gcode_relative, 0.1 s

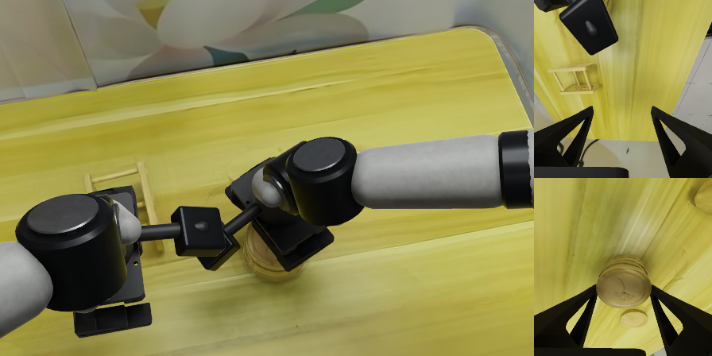R 389 15 54, 0 1 -100, 90 44 0, 78. L 317 194 173, 4 3 -100, -100 -2 -4, 89. Camera 30 92 868, 47 -8 -88, -17 -98 0

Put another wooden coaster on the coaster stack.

T1 G91 G1 X0.1 Y0.2 Z0.6 A0.0 B0.0 C0.0 S61.6
